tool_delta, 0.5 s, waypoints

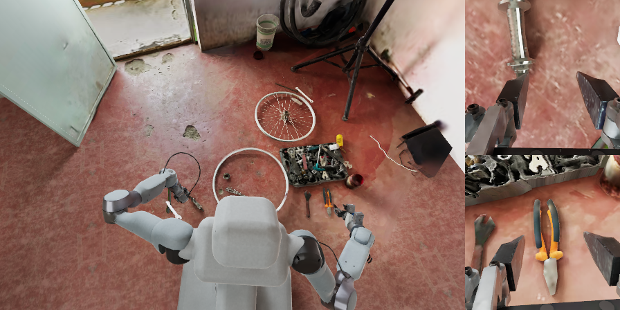R 667 1404 273, 4 73 68, 100 0 -6, 58. L -303 1478 318, 18 96 -21, -77 0 -64, 45. Camera 1557, 0 92 40, 100 0 0

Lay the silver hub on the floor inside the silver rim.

R500500500500500500500 L536465512502500493499
